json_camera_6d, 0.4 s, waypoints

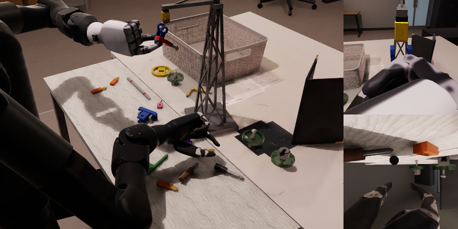R 111 90 953, 88 47 -9, 38 -57 73, 32, tips 6 93 171, 8 146 179, -12 101 122, -23 102 121, -37 101 123. L -37 -187 944, 93 1 36, 30 53 -79, 31, tips 29 107 163, 31 162 168, 30 111 106, 50 114 101, 65 118 97. Camera 683, -1 -82 -58
{"right": {"position": [0.111, 0.090, 0.953], "rotation": [-0.292, 0.679, 0.674, 0.379, -0.565, 0.733], "gripper": 0.032, "thumb": [0.006, 0.093, 0.171], "index": [0.008, 0.146, 0.179], "middle": [-0.012, 0.101, 0.122], "ring": [-0.023, 0.102, 0.121], "little": [-0.037, 0.101, 0.123]}, "left": {"position": [-0.037, -0.187, 0.944], "rotation": [0.198, -0.849, -0.490, 0.299, 0.528, -0.794], "gripper": 0.031, "thumb": [0.029, 0.107, 0.163], "index": [0.031, 0.162, 0.168], "middle": [0.030, 0.111, 0.106], "ring": [0.050, 0.114, 0.101], "little": [0.065, 0.118, 0.097]}}

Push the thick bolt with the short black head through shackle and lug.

{"right": {"position": [0.112, 0.114, 0.953], "rotation": [-0.283, 0.663, 0.693, 0.528, -0.496, 0.690], "gripper": 0.033, "thumb": [0.006, 0.092, 0.171], "index": [0.008, 0.146, 0.179], "middle": [-0.012, 0.101, 0.122], "ring": [-0.023, 0.102, 0.121], "little": [-0.037, 0.101, 0.123]}, "left": {"position": [-0.037, -0.187, 0.944], "rotation": [0.198, -0.849, -0.490, 0.299, 0.528, -0.794], "gripper": 0.015, "thumb": [0.029, 0.106, 0.163], "index": [0.031, 0.162, 0.168], "middle": [0.030, 0.111, 0.106], "ring": [0.050, 0.114, 0.101], "little": [0.065, 0.118, 0.097]}}
